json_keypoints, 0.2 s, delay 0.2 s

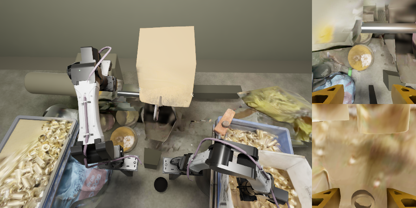R -88 -463 553, 0 -12 -99, -100 -3 0, 43. L 278 217 851, 45 1 -89, 2 -100 0, 44. Camera -144 -15 1463, 49 1 -87, 6 -100 3
{"right": {"points": [-88.0, -448.0, 672.1, -56.6, -461.9, 552.9, -119.1, -463.7, 553.1]}, "left": {"points": [224.0, 216.5, 957.6, 278.8, 185.3, 850.6, 277.7, 248.9, 850.4]}}

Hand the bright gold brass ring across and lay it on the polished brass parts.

{"right": {"points": [-86.8, -442.0, 667.3, -54.2, -454.5, 548.2, -117.7, -456.5, 547.9]}, "left": {"points": [224.0, 216.5, 957.7, 278.9, 185.6, 850.8, 277.8, 248.6, 850.6]}}
